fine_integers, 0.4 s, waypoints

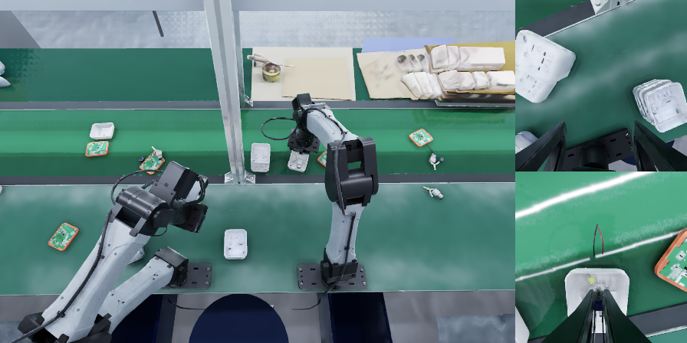R 420 -164 48, 15 -4 -99, -26 -97 0, 10. L 135 166 184, 31 -11 -95, -34 -94 0, 60. Camera -103 -5 866, 47 0 -88, 1 -100 1
42041,-16448,4768,30843,-4032,2403,991,13518,16602,18431,29994,-5257,5004,6043

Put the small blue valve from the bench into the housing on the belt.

41746,-17158,3816,30796,-4227,2315,332,13510,16604,18416,29994,-5259,5001,5974
